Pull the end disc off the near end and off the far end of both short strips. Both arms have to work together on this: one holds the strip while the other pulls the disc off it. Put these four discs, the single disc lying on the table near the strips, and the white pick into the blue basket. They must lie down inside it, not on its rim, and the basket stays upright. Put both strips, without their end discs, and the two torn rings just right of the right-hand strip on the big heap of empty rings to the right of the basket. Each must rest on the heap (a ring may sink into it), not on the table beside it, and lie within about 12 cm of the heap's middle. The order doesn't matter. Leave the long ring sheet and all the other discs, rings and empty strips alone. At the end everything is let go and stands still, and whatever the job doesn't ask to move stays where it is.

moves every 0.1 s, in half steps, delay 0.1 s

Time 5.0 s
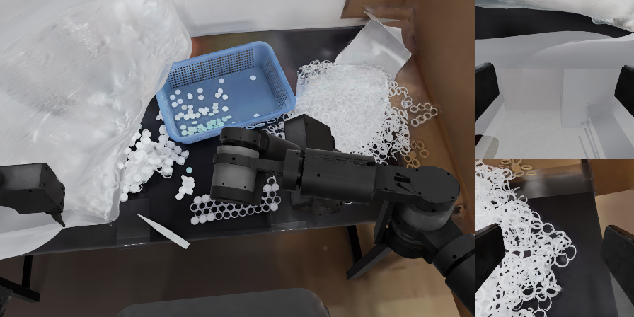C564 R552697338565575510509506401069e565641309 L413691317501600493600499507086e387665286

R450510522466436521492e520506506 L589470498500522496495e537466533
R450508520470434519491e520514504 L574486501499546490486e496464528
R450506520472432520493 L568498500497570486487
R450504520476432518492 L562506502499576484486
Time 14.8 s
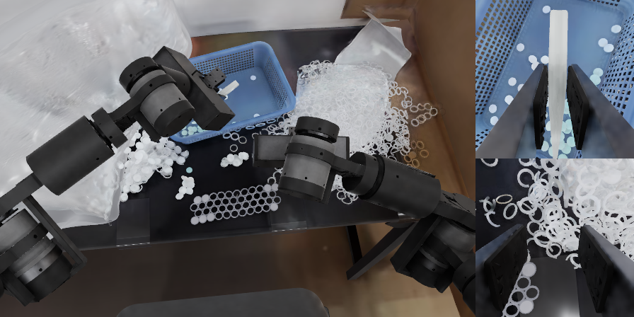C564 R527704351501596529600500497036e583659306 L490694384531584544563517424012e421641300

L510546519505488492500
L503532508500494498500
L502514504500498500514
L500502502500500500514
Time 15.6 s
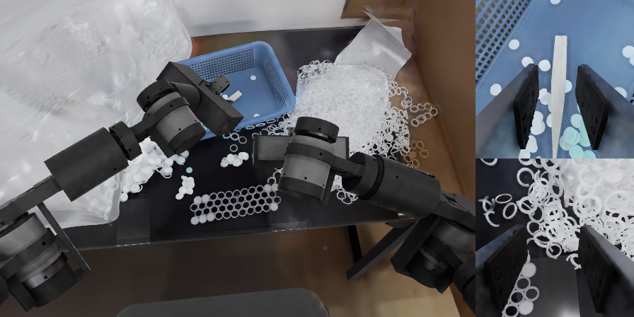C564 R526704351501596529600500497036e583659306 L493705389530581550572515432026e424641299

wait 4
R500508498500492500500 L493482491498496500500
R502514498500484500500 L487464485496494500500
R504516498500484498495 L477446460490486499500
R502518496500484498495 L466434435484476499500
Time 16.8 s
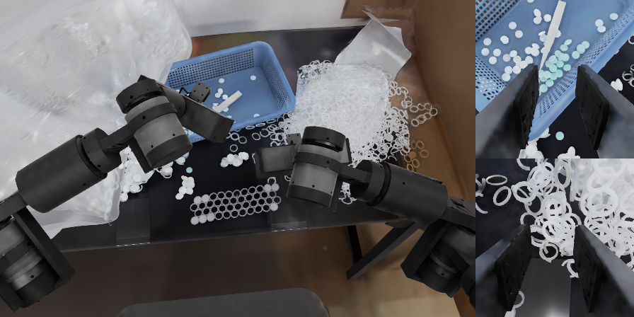C564 R527709350497596529599499512029e587661304 L484689370520588544587505451026e417645299

R502512500 L463538414484468503500
R500512500 L468558435486470503500
R500506500 L478562476490482501500
L489564509496494500500
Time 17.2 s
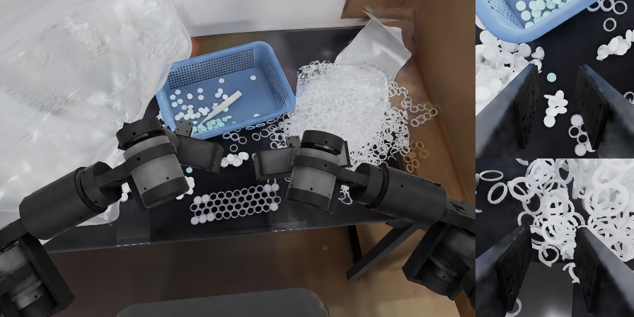C564 R527712350497596529599499512029e587662304 L476697351509593535597500476026e416655295

R500500500500500500495 L495550516
R500500500500500500495 L501536512
R500502500500500502493 L501518506
R500500500500500502493 L500504500
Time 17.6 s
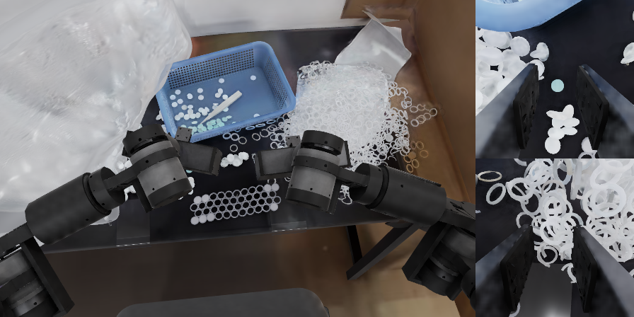C564 R527712350497595530599499512024e587662304 L475707354508594534598500478026e415658293

R500500500500500500493
R498500500500500500493
R498500498500500500493
R500500500500500500495
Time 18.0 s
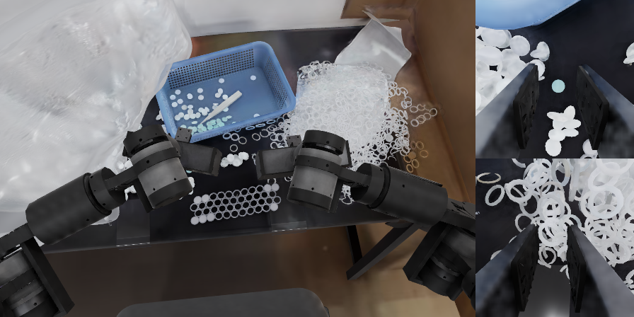C564 R527712350497595530599499512019e588662304 L474707354508594534598500478026e415658293

R500500500500502500495
R500502498500500500507
R510486503498506500500 L500498498498514504500
R518470506498514500500 L502496498495530508500
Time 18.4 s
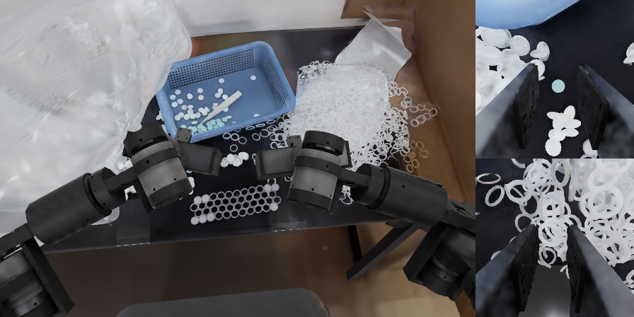C564 R528712350497596529599499511019e588662304 L475707353508594533597500475026e415658294

R537454515498528500500 L504492496493554511500
R558444525496540500500 L505492492491572513500
R567446532496550502500 L505494494491572511500e499470516
R575452537498556500500 L504496496491568509500e507472513
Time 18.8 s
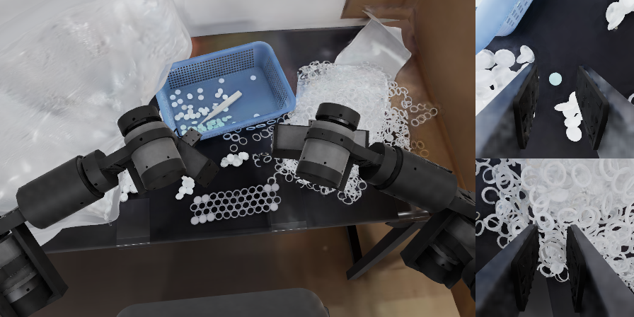C564 R538702354504596527599500486019e588658307 L475706352512596523576506435026e413652297

R579464539500558498500 L504500498493560507500
R579472541500558500500 L506500501496554504500
R571488536500550500500 L506502501496552504500
R561502532502542498500 L504504500496550504500
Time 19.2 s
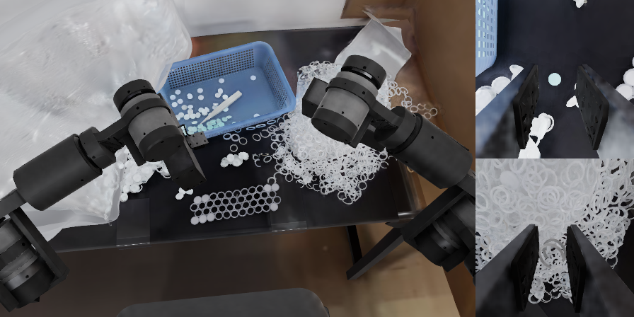C564 R552695361513597522586500449019e589653310 L476707352515598513543505410026e414647299

R538514519502526498500e498508496 L504502500496536502495
R515520507502512498500e493516491 L504500500498526500500
R504514500500506498514 L502500500500514500500
R502502500500502500514
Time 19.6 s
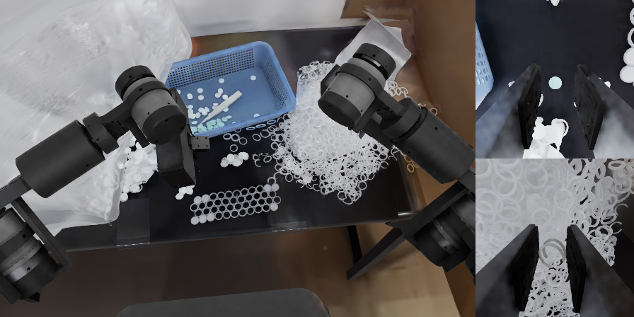C564 R561698366519596520572500431023e590654310 L477707352517598506513504401022e416642301

hold
hold
hold
hold
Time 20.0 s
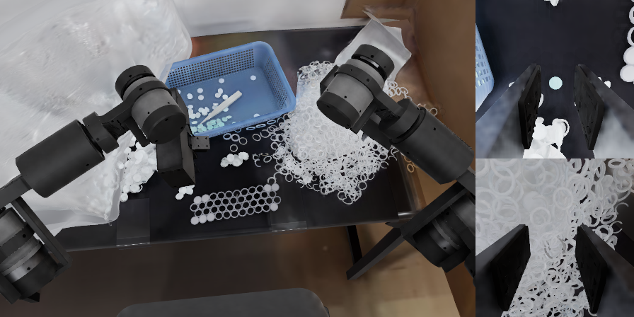C564 R561698366519596520572500431032e590654310 L477707352517598506512504401022e417641301

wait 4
R487494493500494500500 L502512504498500500495
R475490486500488500500 L501524506498500500495
R452490476502478500500 L500524502
R433490466504468502500 L502522500
R423500463504458500500 L500520500
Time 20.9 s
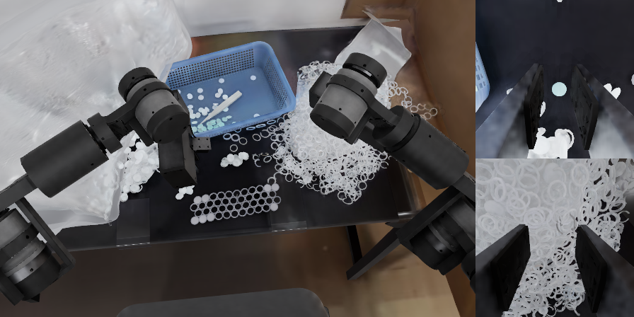C564 R554696362516596524580501440032e587655309 L477711353517598505513503401019e418642301

R417506462506454501500 L500516500
R417512461508452499500 L500510500
R417518462508450497500 Le500512496
R421524465510452497500 L500500500500500500495e500512496
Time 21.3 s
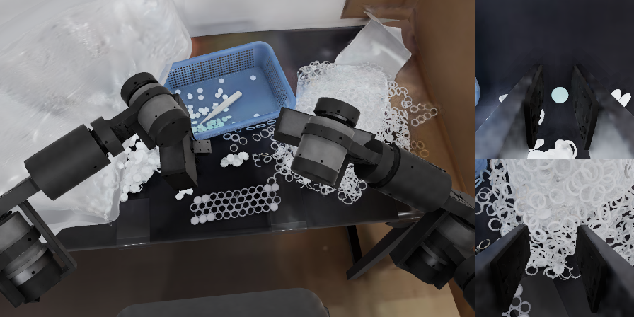C564 R536698354507594532596502473032e583659306 L477714353517598505513503401019e418643300

R423528465510454497500 L500500498500500500495
R436530472508462497500 L500500500502500500494
R448530479508470497500 L500500500500500500494
R469528487506482499500 L498500500500500500495
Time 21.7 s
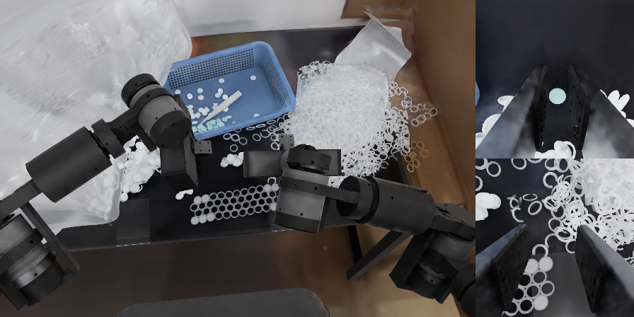C564 R520704348498592540600501504032e581662303 L478714353517598505513503401012e419644300

R488524495504490498500 L500500500502502500495
R496512498e510496505 L500500500500500500495
Re507492509 L500500500500500500495
L500500500500500500507
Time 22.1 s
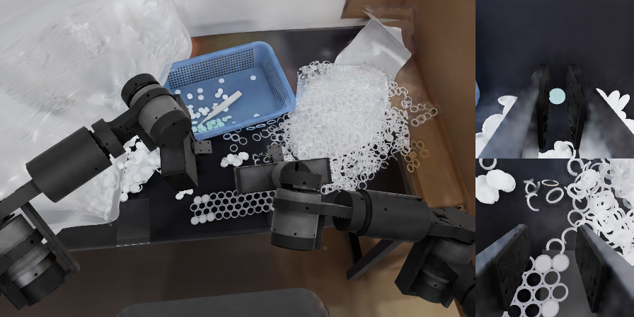C564 R517707346496591542599499512032e582663302 L478714353517598505513503401010e419644300

hold
hold
R500506502500510500500
R502510504500518500500
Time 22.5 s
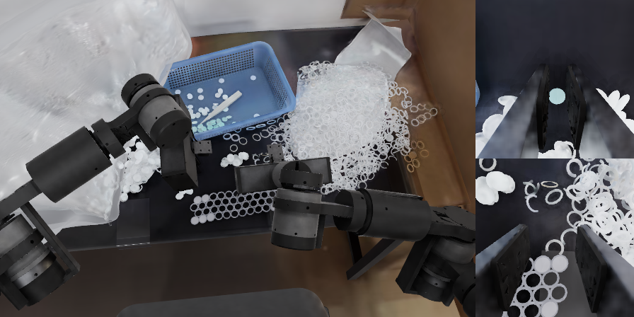C564 R517708347496591542599499510032e581663302 L478714353517598506513503401010e419644300

R502514502500520500495
R502514502500520500495
R502516502500512500494 L496482496502496498500
R500516502500506500495e503494506 L493466493502492498500
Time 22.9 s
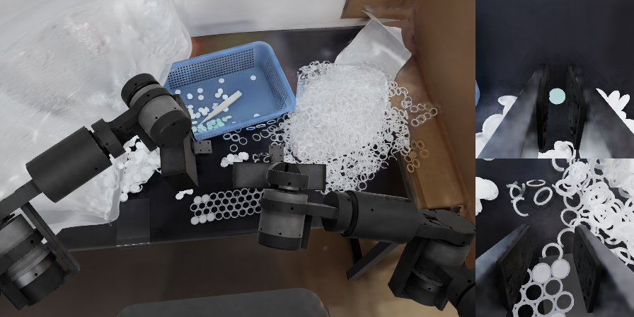C564 R518710347502591542600500497029e578663301 L478714353517598505513503401010e419644300

R500514500e507492509 L494436495506482497500
R502514502 L492412499510470495500
R500508500 L500410522513462491500
L508416543515456489500
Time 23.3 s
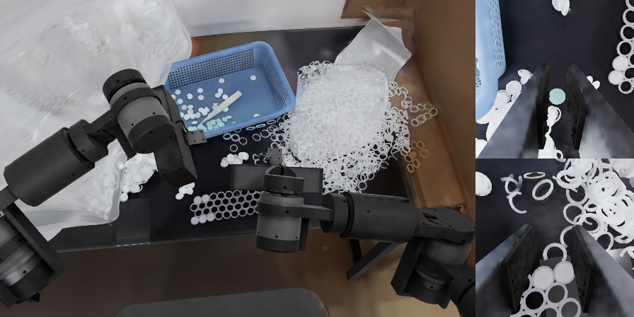C564 R517713347503590543600500494025e578662302 L476699352519597514531508405010e414645300

R500500500500500500495 L519438562515450485500
R500500500500500500495 L529458575516448481500
R500500500500500500493 L533484581516452479500
R500500500500500500493 L532506587516452477500e520492500
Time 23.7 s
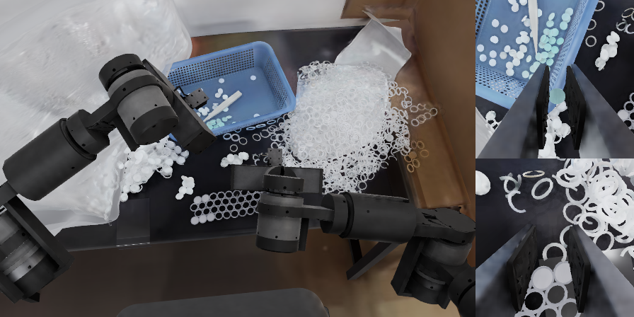C564 R517713347503591542600500494020e579662302 L481687367521592533566512426010e417642301

R500500500500500500493 L531534581514454477500e516504495
R500500500500500500494e505492509 L525554575512460477500
R500500500500500500495e505490509 L519562554510470481500
R502500500500500500495 L511568537507476485500
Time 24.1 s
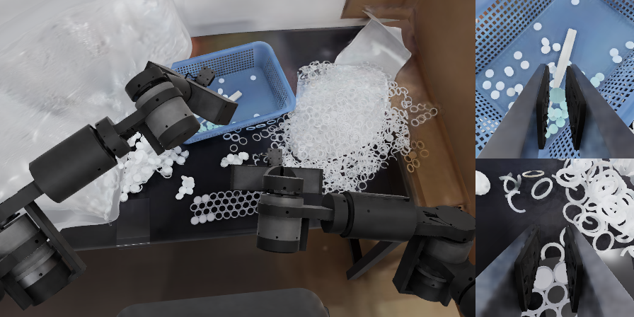C564 R517713347503590543600500494016e579662302 L487695384523584550588504452010e421643299

R500500500500500500507 L504552518505486490500
L501534506502496496500
L502518502500498498514
L500502502500498500514
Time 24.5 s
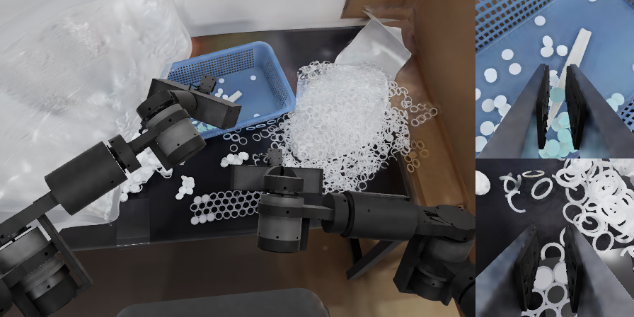C564 R517713347503590543600500494017e579662302 L488704387523581554592500461015e423648297

L500500500500500500505
hold
hold
hold
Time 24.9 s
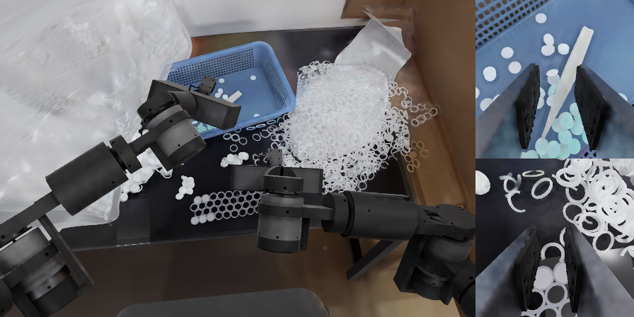C564 R517713347503590542600500494017e579661303 L488705387523581554592500461024e423648297

hold
hold
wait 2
L498482496498500502500
L497466490496498502500
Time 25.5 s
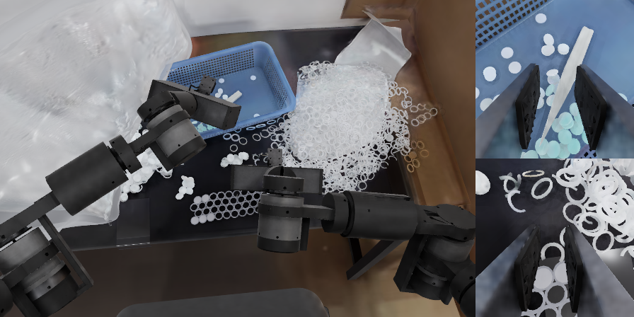C564 R517713347503590542600500494017e579661303 L487705387523581553592500461024e423648297

R510486505498504502500 L489444471490498503507
R517470512498508502500 L482428450481498506507
R538454525496516502500 L478442428475496510509
R555442535494524501500 L474462411471494511507
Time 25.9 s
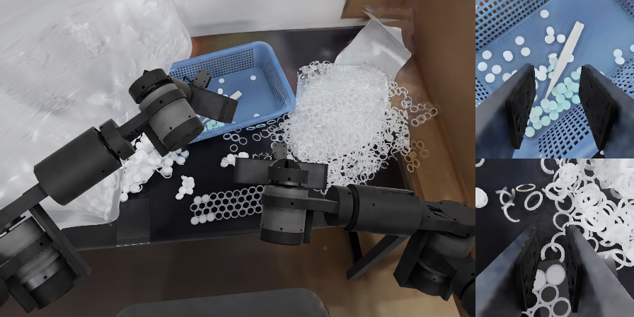C564 R521709349504591541599500490016e580659304 L485693379518587545593499463033e423643299

R571444540492532503500 L470488405469494511508e487480511
R580450545492536503500 L470510403469494511507e483490509
R588458550492536501500 L472528403471496511500
R590466550494534501500 L472540407471496511500
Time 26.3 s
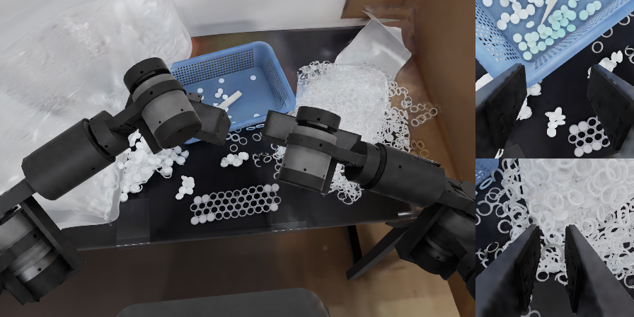C564 R536698358511594533594501466016e584654309 L479691358510597524594499467044e422640300

R582486545496524500500 L477546424477496510500
R573500541498514500500 L481546440481496508500
R544512524500506500500e515518491 L489538463488498505500
R519522510e499526486 L495530486
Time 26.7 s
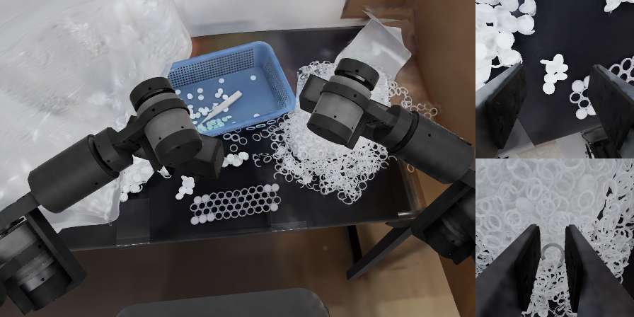C564 R552695367516594529588500452017e591650312 L475699344503600509595500470044e421645299

R506516503500500500514 L496516496e490504501
R502504500500500500514 L498504498e492496503
hold
hold
